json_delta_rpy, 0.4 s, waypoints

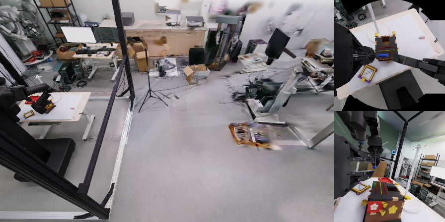R 267 -19 223, 63 77 -6, 15 -20 -97, 31. L 311 66 224, 15 -19 -97, -90 38 -22, 5. Camera -1253 -1711 1713, 67 -1 -74, -2 -100 0

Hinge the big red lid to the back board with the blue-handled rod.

{"right": {"position": {"x": 23.0, "y": 28.6, "z": 0.3}, "rotation": {"roll": -0.2, "pitch": 0.1, "yaw": 0.5}}, "left": {"position": {"x": 1.4, "y": -4.1, "z": 2.9}, "rotation": {"roll": -0.3, "pitch": -0.5, "yaw": 0.4}, "grip": 0.00}}
